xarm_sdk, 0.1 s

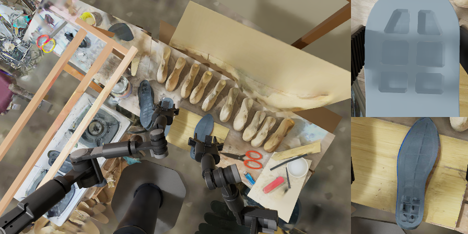R 545 -150 265, 38 7 -92, 16 -99 0, 75. L 635 59 113, 42 5 -90, 12 -99 0, 59. Camera 535 -17 1364, 4 1 -100, 33 -94 0
right.set_servo_cartesian([544.7, -150.1, 264.9, -179.7, -22.6, 9.1])
right.set_gripper_position(848)
left.set_servo_cartesian([635.1, 59.0, 113.5, -179.9, -25.2, 7.1])
left.set_gripper_position(674)

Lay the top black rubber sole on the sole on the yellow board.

right.set_servo_cartesian([545.4, -146.5, 260.4, -180.2, -23.1, 8.7])
left.set_servo_cartesian([635.2, 59.0, 113.6, -179.9, -25.2, 7.1])
left.set_gripper_position(555)
